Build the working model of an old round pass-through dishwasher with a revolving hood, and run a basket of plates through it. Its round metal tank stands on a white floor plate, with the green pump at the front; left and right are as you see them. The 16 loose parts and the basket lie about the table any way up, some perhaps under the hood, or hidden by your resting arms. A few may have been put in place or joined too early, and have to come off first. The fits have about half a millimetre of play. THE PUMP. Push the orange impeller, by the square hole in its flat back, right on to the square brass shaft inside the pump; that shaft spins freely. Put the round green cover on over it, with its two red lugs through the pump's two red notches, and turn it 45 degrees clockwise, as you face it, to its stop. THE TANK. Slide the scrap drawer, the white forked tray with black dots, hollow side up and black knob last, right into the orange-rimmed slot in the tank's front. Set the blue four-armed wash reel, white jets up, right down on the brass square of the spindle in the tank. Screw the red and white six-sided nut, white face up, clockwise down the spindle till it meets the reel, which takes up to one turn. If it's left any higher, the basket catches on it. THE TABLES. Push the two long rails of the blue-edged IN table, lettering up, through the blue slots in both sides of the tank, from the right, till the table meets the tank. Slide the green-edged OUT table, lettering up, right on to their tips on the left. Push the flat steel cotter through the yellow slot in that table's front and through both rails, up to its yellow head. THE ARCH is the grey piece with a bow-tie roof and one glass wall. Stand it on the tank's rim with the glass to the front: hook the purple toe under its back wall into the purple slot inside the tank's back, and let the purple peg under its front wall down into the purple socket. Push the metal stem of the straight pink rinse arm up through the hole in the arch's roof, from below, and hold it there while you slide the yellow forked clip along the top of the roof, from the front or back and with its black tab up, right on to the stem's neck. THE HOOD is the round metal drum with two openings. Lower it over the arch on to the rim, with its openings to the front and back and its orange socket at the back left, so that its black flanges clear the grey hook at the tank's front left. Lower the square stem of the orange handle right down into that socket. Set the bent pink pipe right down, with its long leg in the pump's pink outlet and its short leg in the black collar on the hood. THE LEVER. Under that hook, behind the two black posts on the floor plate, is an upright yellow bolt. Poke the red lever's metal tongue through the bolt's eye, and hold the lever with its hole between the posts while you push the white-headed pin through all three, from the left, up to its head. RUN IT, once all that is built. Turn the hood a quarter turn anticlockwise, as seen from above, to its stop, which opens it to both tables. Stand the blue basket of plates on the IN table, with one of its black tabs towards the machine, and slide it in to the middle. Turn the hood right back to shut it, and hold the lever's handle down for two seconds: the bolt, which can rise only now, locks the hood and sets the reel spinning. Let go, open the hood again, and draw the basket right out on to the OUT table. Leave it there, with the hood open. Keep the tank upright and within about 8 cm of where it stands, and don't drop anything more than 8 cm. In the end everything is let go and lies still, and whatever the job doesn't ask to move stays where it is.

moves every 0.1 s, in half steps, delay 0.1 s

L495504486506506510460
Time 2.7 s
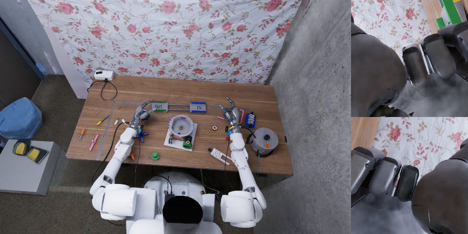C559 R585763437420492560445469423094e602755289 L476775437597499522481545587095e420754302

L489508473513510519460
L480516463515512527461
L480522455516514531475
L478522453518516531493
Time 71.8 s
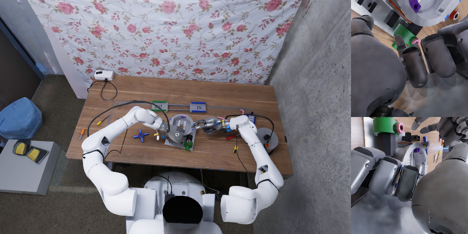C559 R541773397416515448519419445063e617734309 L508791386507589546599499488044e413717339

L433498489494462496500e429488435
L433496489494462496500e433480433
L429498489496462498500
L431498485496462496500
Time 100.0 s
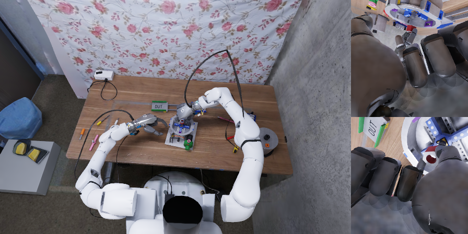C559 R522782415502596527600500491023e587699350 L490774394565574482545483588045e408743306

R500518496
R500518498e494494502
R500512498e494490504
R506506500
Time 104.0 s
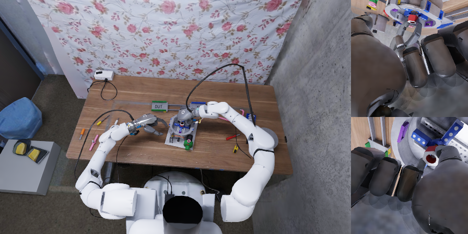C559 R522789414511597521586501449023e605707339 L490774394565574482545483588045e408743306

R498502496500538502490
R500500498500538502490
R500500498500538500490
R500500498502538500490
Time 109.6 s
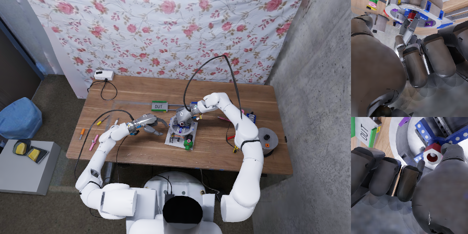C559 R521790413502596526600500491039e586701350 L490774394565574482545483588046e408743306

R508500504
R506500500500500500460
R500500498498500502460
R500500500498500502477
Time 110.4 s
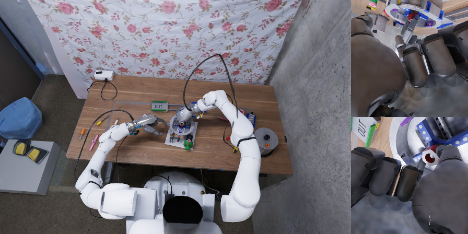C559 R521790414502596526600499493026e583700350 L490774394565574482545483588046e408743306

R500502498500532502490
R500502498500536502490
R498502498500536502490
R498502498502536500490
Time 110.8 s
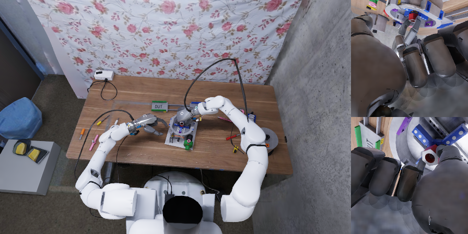C559 R522790414508597524595499469026e596705345 L490774394565574482545483588046e408743306

R498502498502536500490
R498502498502538502490
R498502498500538502490
R500502496500538502490
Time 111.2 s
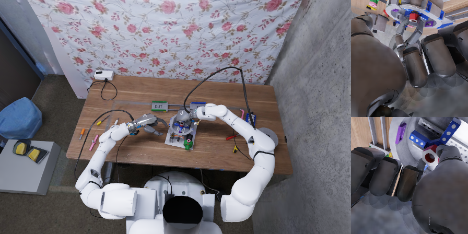C559 R521790414515596522583500445026e606710337 L490774394565574482545483588046e408743306

R500502496500538502490
R498502496500538500490
R498502496500538500490
R500502496500538502490
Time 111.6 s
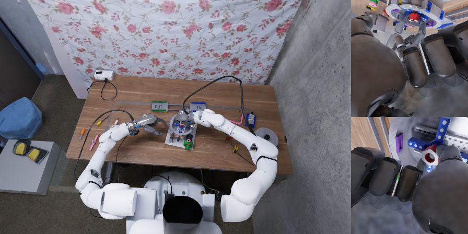C559 R521790414521596517565499424026e610715332 L490774394565574482545483588046e408743306

R500502496500538502490
R500502496500536502490
R500504496500538502490e482540491
R500504498500538500490e474542495
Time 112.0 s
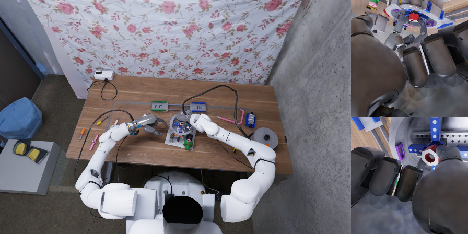C559 R521790414524596511542500409026e608721330 L490774394565574482545483588046e408743306

R500504498500538502490
R500502498500538502490
R500502496498538502490
R500504498498538500490
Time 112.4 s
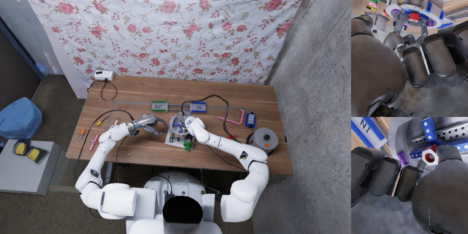C559 R521790414526597504515500401026e601728331 L490774394565574482545483588046e408743306

R500506498500538500490
R500504498500538500490
R500504498500534500490
R500504498498530500490
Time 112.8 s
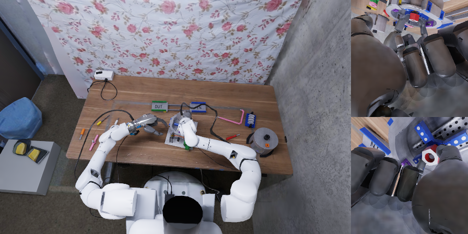C559 R521790414526597497487500401026e591731334 L490774394565574482545483588046e408743306

R500504498498516500490
hold
hold
hold
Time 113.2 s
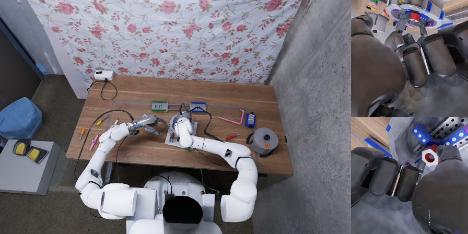C559 R521790414525597494477500403026e586731336 L490774394565574482545483588046e408743306

R500502498500500500519
R500502498500500500519
R500502498500500500515
hold
hold
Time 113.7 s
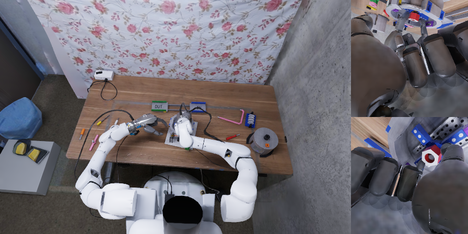C559 R521791413525597494477500403038e587731336 L490774394565574482545483588046e408743306

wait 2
R500500500500488500500
R500498502500476500500
R506498504500468500500
R502496504500464500500
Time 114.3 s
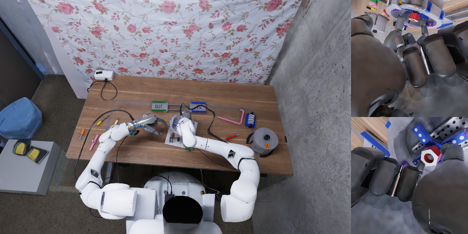C559 R521791413526597497489500401038e591731335 L490774394565574482545483588046e408743306

R502496502500464500500
R502494502502464500500
R504494504502464500500
R502496504500464500500
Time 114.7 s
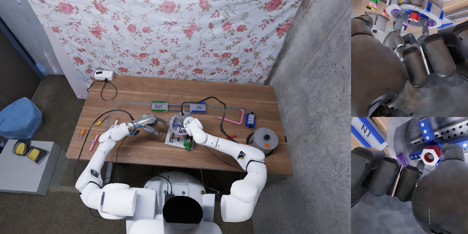C559 R521791413526596504516500401038e601728331 L490774394565574482545483588046e408743306

R504492508500464500500
R506492510502464500500
R508494510502464500500
R508496508502464500500
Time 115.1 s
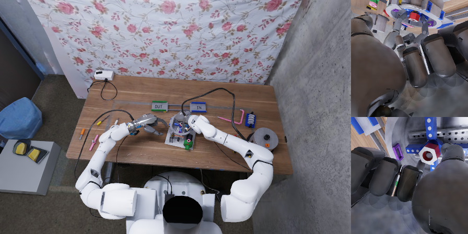C559 R520791413523597511543500409038e608723330 L490774394565574482545483588046e408743306

R508496510502466498500
R508498508500466498500
R506498508500464500500
R508498510500464500500
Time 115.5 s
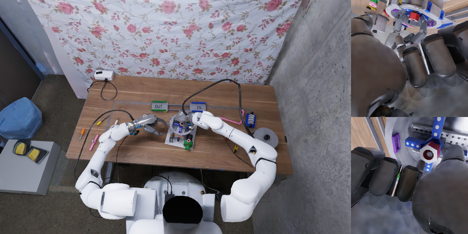C559 R520791413520597517565500424038e609717332 L490774394565574482545483588046e408743306

R506498508500464498500
R506496508500464498500
R506496508500470500500
R508498508500474500500
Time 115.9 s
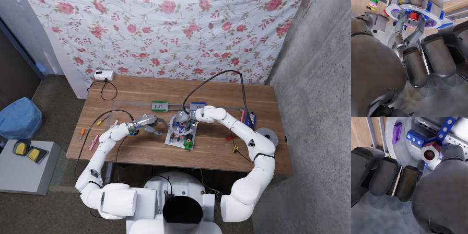C559 R520791413514597521583500444038e606713336 L490774394565574482545483588046e408743306

R506498506500486498500
R504496506
R502498502500500500460
R500498500500500500460
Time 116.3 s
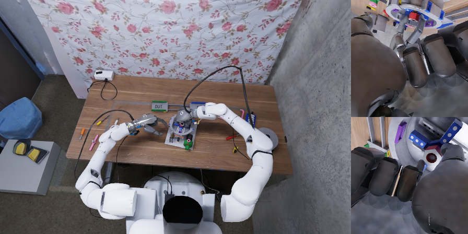C559 R521791414513596523588499452031e604711339 L490774394565574482545483588046e408743306

R500498500500500500479
R500498500500500500479
R500498500500500500479
R500500500500512500490
R500500500500524502490
R500500500502532502490
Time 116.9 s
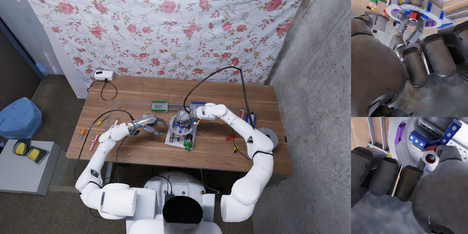C559 R521791414515597522585499447024e605711338 L490774394565574482545483588046e408743306

R498502500502536500490
R498502500500536500490
R500502498500536502490
R500502498500538502490
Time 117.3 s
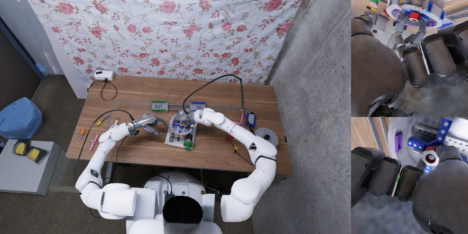C559 R521791414520596518568499427024e609716333 L490774394565574482545483588046e408743306

R500502498500538502490
R500502498500536502490
R500502498500536500490
R500502498500538500490
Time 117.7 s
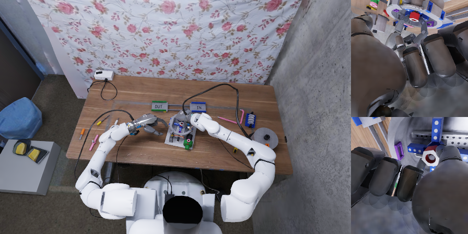C559 R521791414523596512546500411024e609721330 L490774394565574482545483588046e408743306

R500502498500538500490
R500502498500536502490
R500502498500536502490e464536502
R500502498500538500490e456534504
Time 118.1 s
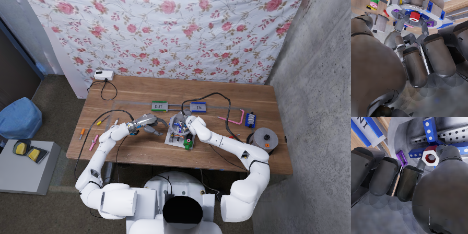C559 R521791414526596505521500402024e603727331 L490774394565574482545483588046e408743306

R500502500500538502490
R500502500500538502490
R500502500500538500490
R500502500500534500490
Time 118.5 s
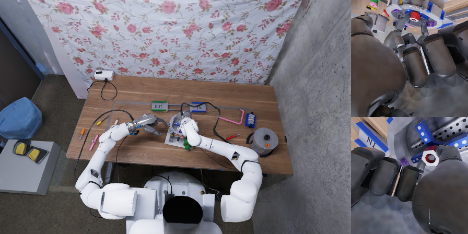C559 R521791414526597499493500400024e593732333 L490774394565574482545483588046e408743306

R500502500498528500490
R500502500498516500490e477488517
Re494488510
hold
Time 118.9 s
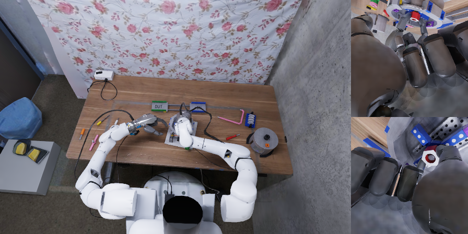C559 R521791414525597494477500403024e586732336 L490774394565574482545483588046e408743306

hold
hold
R502500500500500500520
R502500500500500500520
R502500500500500500514
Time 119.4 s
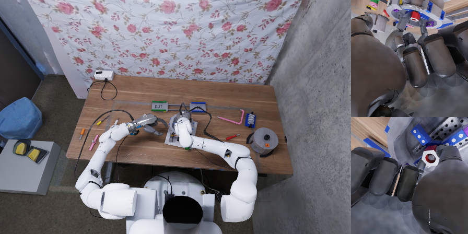C559 R521791414525597494477500403031e586732336 L490774394565574482545483588046e408743306

hold
hold
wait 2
R500500502500486500500
R500498502500474500500
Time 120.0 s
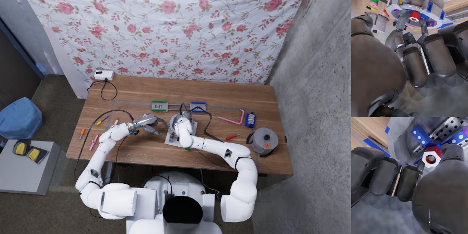C559 R521791414525597494479500402039e587731336 L490774394565574482545483588046e408743306

R502498502500468500500
R498496500502462500500
R500496500502462500500
R500498500500462500500
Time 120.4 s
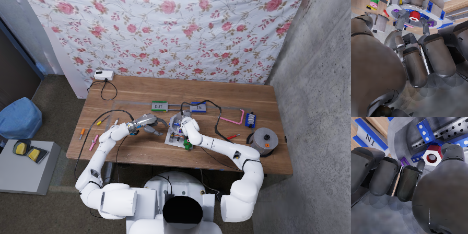C559 R521791414526597500500500400039e596730333 L490774394565574482545483588046e408743306

R500498502500460500500
R504494504500462500500
R504494506502462498500
R504496508502462498500
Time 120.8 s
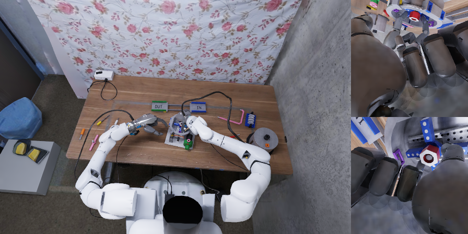C559 R521792413524597508532500405039e606725330 L490774394565574482545483588046e408743306

R506496508500462500500
R508498508500462500500
R508498508502464498500
R506500506500464498500
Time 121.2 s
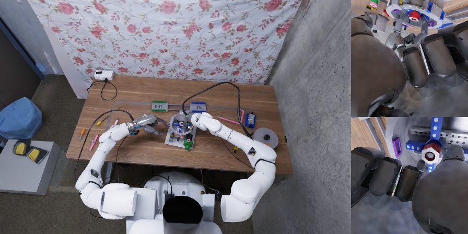C559 R520791414521597515558500419039e609719331 L490774394565574482545483588046e408743306

R506502506500466498500
R506500508500470498500
R504500506500484498500
R504500506
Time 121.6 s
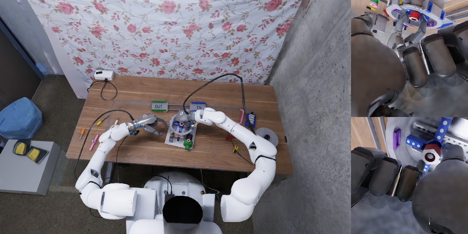C559 R521791414517597519575500434039e608715334 L490774394565574482545483588046e408743306

R500500500500500500460
R498500500500498500460
R498500500500498500479
R498500500500500500479
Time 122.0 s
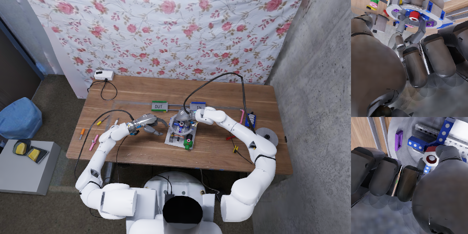C559 R522791414517597519575500434024e608714334 L490774394565574482545483588046e408743306

R498500500500500500479
R498502500500512500490
R498502500500526500490
R498502500502534500490
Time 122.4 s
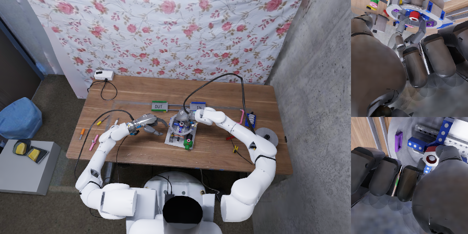C559 R522791414519597518571499430024e609715333 L490774394565574482545483588046e408743306

R498502498502538500490
R498502498500538502490
R498502498500538502490
R498502498500540500490
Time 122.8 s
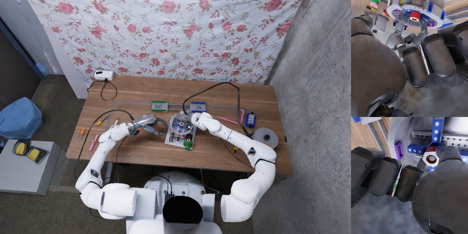C559 R521791414523597513550500413024e609720330 L490774394565574482545483588046e408743306

R498502498500540500490
R498502498500540500490
R498502498500538500490
R498504500500538502490
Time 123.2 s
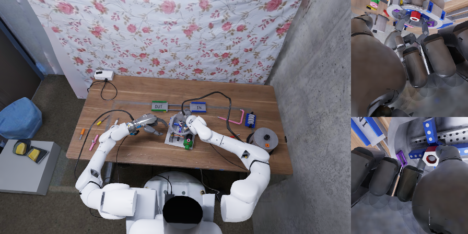C559 R521791414526596505523499403024e603726331 L490774394565574482545483588046e408743306

R498504500500540502490
R498504500502540500490
R498504500500538500490
R500504500500534500490
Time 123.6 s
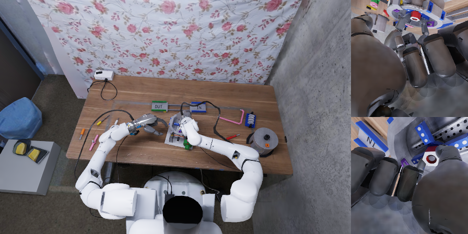C559 R521791414526597498494500400024e594731333 L490774394565574482545483588046e408743306

R500502500500530500490
R500502500500518500490
hold
hold
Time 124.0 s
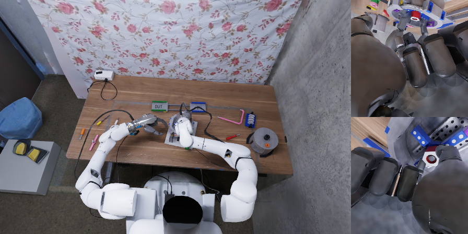C559 R521791414525597494477500403024e586732336 L490774394565574482545483588046e408743306

hold
hold
R500502502500500498521
R500502502500500498521
R500502502500500500514
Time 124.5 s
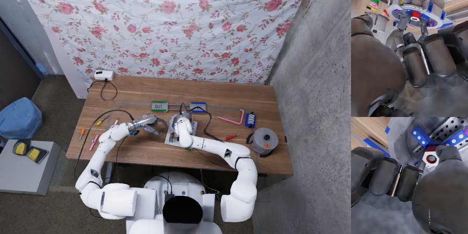C559 R521792414525597494477500403030e586732336 L490774394565574482545483588046e408743306

hold
R498502496
R498502496
hold
R500500498500486500500
R500500498500474500500
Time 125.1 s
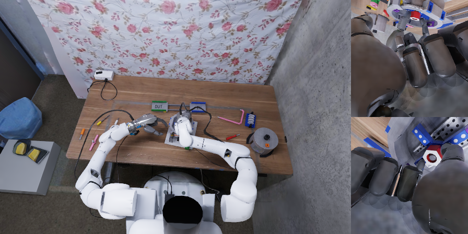C559 R521791415525597495479500402038e587731336 L490774394565574482545483588046e408743306

R502498500500468500500
R500498500500464500500
R500498500500462500500
R502498500500464500500
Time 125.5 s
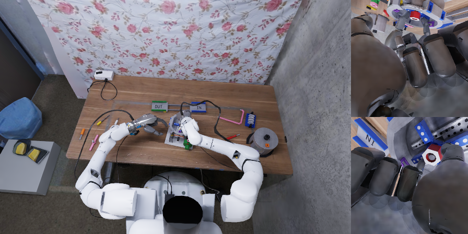C559 R521792415526597501503500400038e596730333 L490774394565574482545483588046e408743306

R502498500500464500500
R504498502500462498500
R506496504500462498500
R506496508500464500500
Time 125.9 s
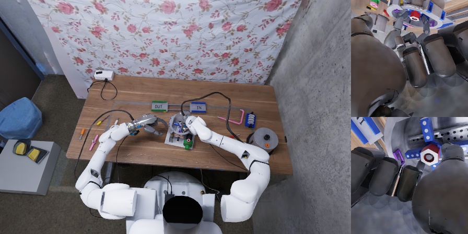C559 R520792414525597508531500405038e605725330 L490774394565574482545483588046e408743306

R506494508502464500500
R506494508502464500500
R506496508500464498500
R508498508500464498500
